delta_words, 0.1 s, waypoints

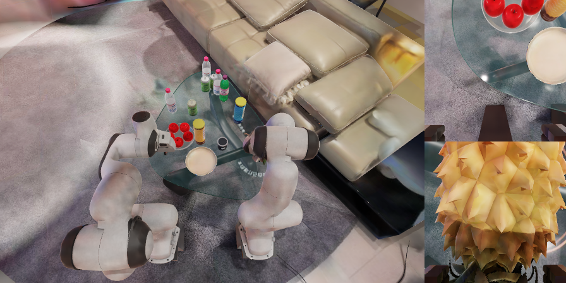R 314 1204 618, 0 100 0, 77 0 64, 78. L -278 966 502, -1 100 -5, 100 1 1, 78. Camera 1268, 0 86 51, 100 0 0

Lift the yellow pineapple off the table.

R down 11 away 1 tipaway 0
